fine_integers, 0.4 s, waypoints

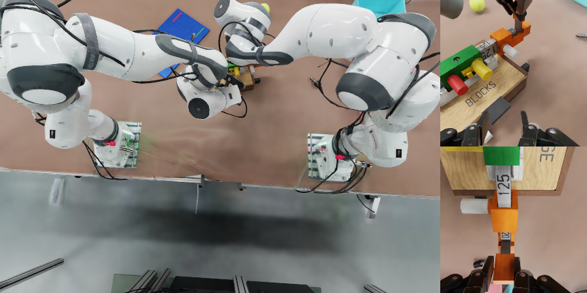R 383 -152 171, 15 -54 -83, 97 25 1, 26. L 206 -31 141, 58 -34 -74, -50 -87 0, 40. Camera -246 9 1035, 22 1 -98, 6 -100 0
38306,-15245,17113,16137,20696,-4832,2582,20606,-3052,14140,26749,-7147,10326,3975

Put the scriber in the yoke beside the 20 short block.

38275,-15142,16163,16124,20695,-4843,1,20583,-3053,14142,26742,-7125,10324,4035
